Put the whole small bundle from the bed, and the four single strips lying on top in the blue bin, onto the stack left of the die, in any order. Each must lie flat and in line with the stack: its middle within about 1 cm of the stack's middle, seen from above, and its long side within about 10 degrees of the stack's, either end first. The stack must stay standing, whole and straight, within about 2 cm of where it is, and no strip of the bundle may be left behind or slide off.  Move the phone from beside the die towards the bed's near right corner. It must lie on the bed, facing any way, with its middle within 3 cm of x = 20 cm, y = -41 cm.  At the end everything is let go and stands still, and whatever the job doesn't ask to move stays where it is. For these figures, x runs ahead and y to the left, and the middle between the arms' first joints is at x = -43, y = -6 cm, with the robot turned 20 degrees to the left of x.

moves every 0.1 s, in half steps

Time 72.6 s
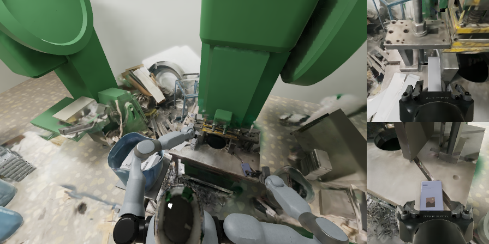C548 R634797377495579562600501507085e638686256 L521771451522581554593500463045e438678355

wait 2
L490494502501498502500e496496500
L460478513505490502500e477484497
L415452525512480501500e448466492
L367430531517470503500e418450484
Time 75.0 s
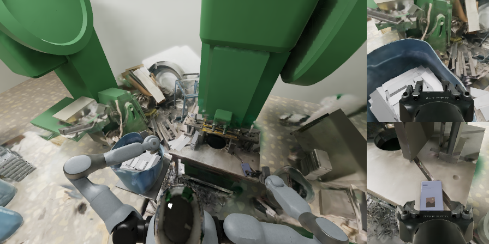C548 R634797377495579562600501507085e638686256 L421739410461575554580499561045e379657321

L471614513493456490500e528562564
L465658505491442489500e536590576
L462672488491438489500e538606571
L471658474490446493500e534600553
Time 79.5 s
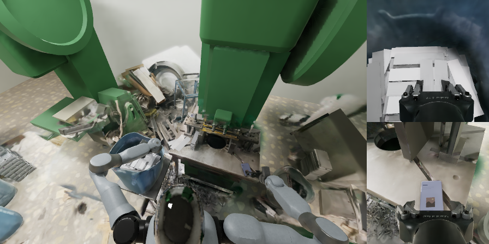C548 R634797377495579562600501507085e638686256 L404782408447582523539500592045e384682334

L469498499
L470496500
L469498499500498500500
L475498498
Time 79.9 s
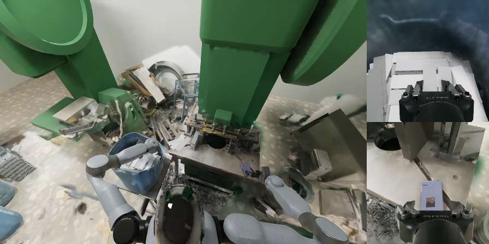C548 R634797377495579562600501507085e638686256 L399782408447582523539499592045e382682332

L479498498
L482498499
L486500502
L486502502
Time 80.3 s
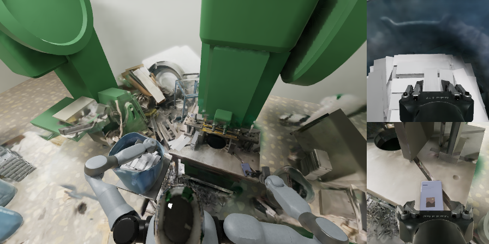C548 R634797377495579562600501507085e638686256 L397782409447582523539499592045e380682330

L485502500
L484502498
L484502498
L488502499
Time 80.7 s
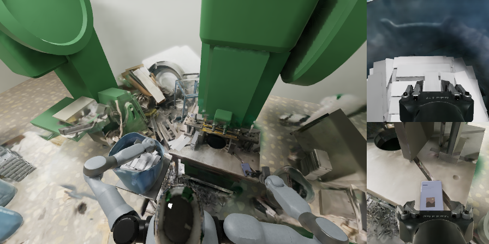C548 R634797377495579562600501507085e638686256 L395782409447582523539499592045e379682330

L495502498
L497502499
L496502500
L497500499
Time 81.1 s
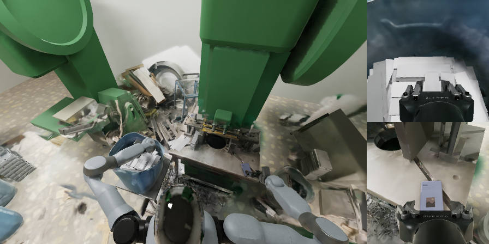C548 R634797377495579562600501507085e638686256 L394782409447582523539499592045e379682330

hold
hold
L492506501
L484512503
L484514503
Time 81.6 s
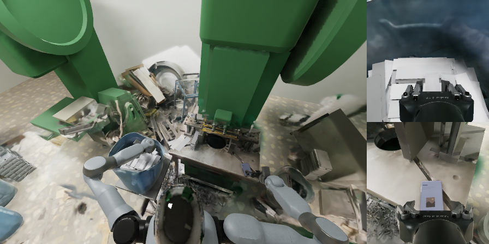C548 R634797377495579562600501507085e638686256 L393783409447582523539499592045e379682329

L489512500
L496506502
L498504501
L497502493
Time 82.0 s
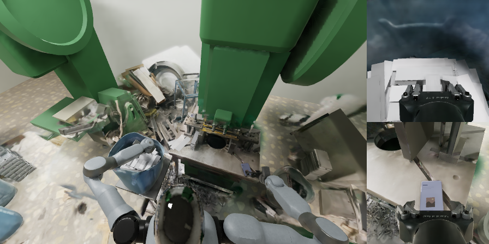C548 R634797377495579562600501507085e638686256 L392784410447582523539499592045e379683329

L495502485
L494502481
L494498481
L495496485
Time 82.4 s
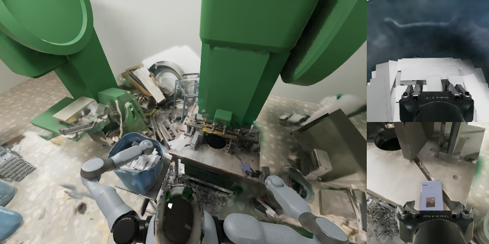C548 R634797377495579562600501507085e638686256 L390785406447582523539500592045e377683327

L498498486
L500498491
L500498496
L503488501
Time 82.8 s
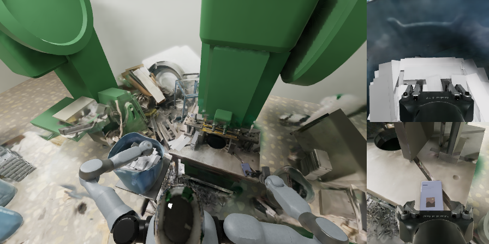C548 R634797377495579562600501507085e638686256 L390784404447582523539500592045e376682326

L506476504
L531480510
L553488516
L568492520
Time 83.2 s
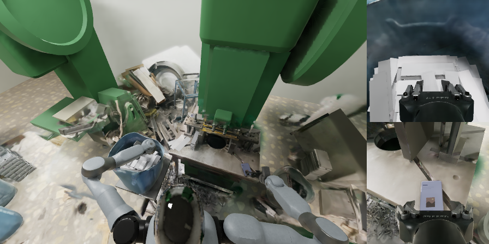C548 R634797377495579562600501507085e638686256 L396781406447581523539500592045e379681329

L564494520
L558496518500502500500
L550496515
L540498511
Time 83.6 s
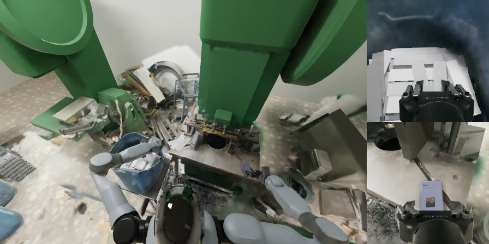C548 R634797377495579562600501507085e638686256 L407780409447581523540500592045e386681335

L523498507
L519498504
L521498504
L525498506
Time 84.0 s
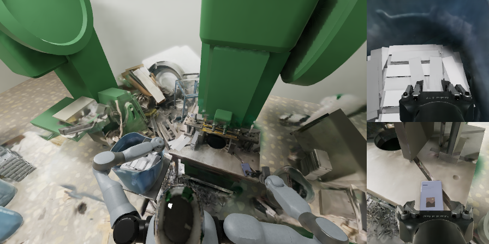C548 R634797377495579562600501507085e638686256 L411780410447581523540500592045e388681337

L518500507
L515500504
L514500502
L514498502499502498500
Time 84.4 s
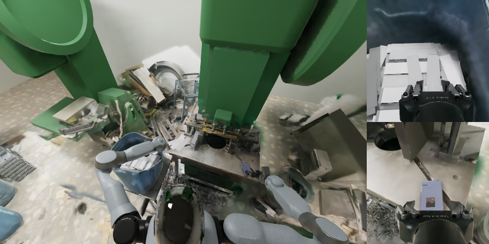C548 R634797377495579562600501507085e638686256 L413780411447581523540500592045e390681339

L514498502
L515498504
L512498503
L507500501
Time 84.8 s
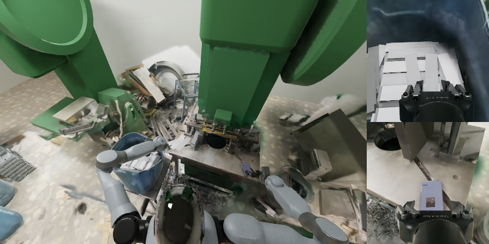C548 R634797377495579562600501507085e638686256 L414780412447582524541500591045e391681339

L504500500
L504500500
L504500500
L504500500
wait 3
L494512501
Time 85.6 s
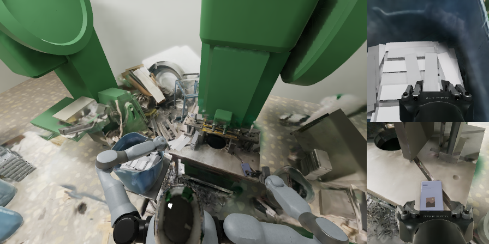C548 R634797377495579562600501507085e638686256 L415780412448582524541500591045e391681339

L486524502500504500500
L484524503
L484518503
L488512503
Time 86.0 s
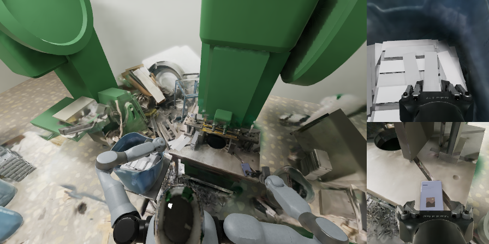C548 R634797377495579562600501507085e638686256 L413784412448582524542500591045e390683339

L490508502
L492504501501500502482
L494502501501500502482
L496502500500500500487
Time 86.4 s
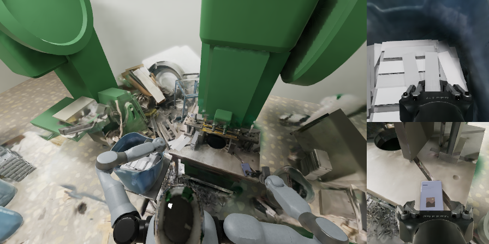C548 R634797377495579562600501507085e638686256 L413785413448582525542500591036e390684339

L496502500500500500491
L496500500500500500491
L497500499500500500491
L497490499
L497478499
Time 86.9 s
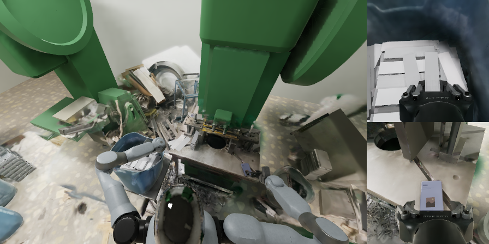C548 R634797377495579562600501507085e638686256 L412784412448582525542500591035e389683338

L500462496501506502490
L505450491501512502490
L508428483501522502490
L510408478501530502490
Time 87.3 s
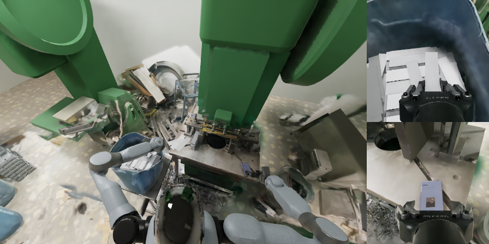C548 R634797377495579562600501507085e638686256 L412772410450581530551500586035e385677334

L523400479503532501490
L535404480503532501490
L553410485502534499490
L564412491502534499490
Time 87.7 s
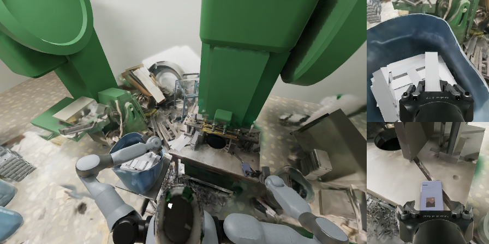C548 R634797377495579562600501507085e638686256 L419754407457580541569500572035e379669326

L568414491503534501490
L568416491503534501490e502450484
L554432493503526501490e504454485
L540446497503520501490
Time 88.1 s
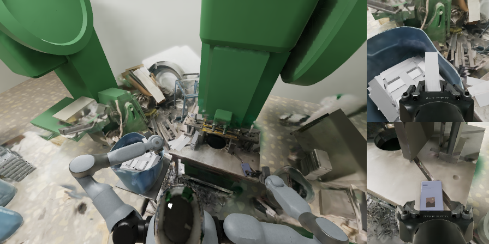C548 R634797377495579562600501507085e638686256 L430740405466580550582500557035e379662324

L522474495500510500490
L511486500
L503494501
L503496501
L503496501
L503496501
L503496501
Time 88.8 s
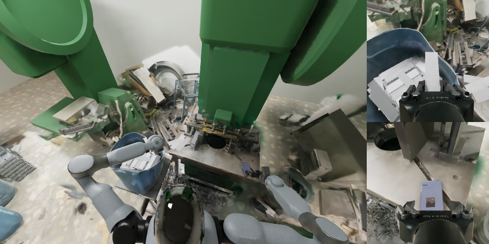C548 R634797377495579562600501507085e638686256 L432738405467580551584500554035e379660323

hold
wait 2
L508500514503504501490e505500506
L533502555505516502490e522504525
L568510603511528504490e544512550
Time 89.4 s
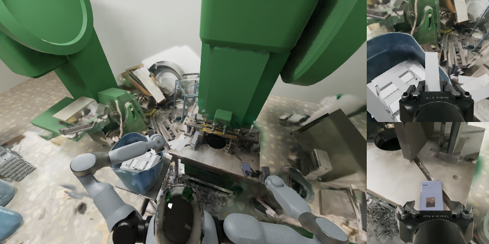C548 R634797377495579562600501507085e638686256 L437737413471578556588499547035e383661327

L603524638511538504490e567522571
L640542648509548505490e587534582
L666560643507554506490e601550584
L685584617502558504490e613564581
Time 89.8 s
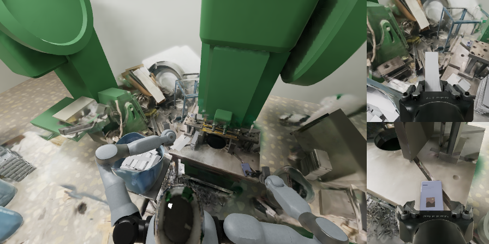C548 R634797377495579562600501507085e638686256 L470746441493573568600501509035e401669342

L692606583495556502490e617576571
L685620547488552503490e617582557
L668624513484546503490e612582540
L633612493483536501490e595572526
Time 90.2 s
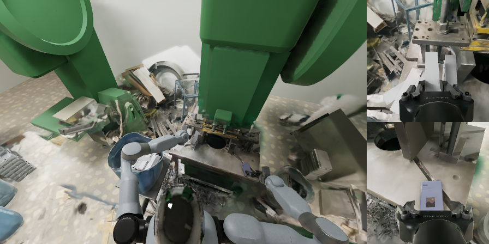C548 R634797377495579562600501507085e638686256 L509770447517579559596501470035e422683353

L594590485487524499490e572558514
L551556491491514500490e542536505
L516524497496504502490e518516501
L498504505
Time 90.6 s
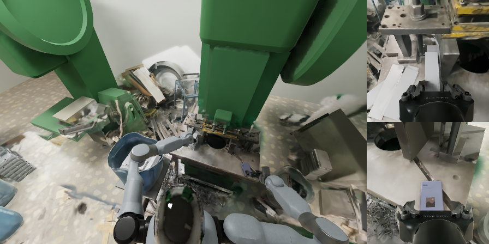C548 R634797377495579562600501507085e638686256 L519779445522582553592500462035e431690355

hold
hold
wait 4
L507502510
L513504520
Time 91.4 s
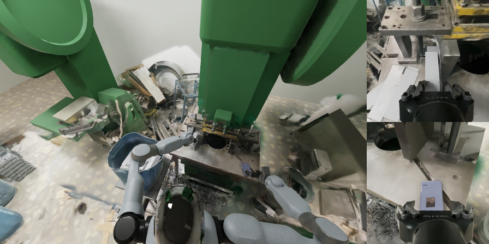C548 R634797377495579562600501507085e638686256 L520779446522582554592500462035e433690355

L518506536
L519508548e567484503
L511512545e562480501
L500508539
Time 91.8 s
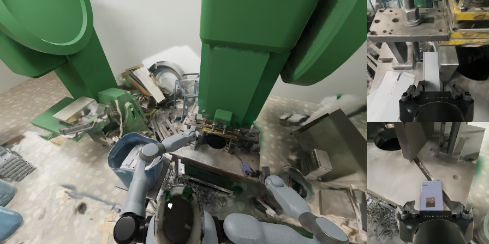C548 R634797377495579562600501507085e638686256 L525782453523582553592499462035e444689355

L497506523
L496510511
L495510504
L496504502e506490499
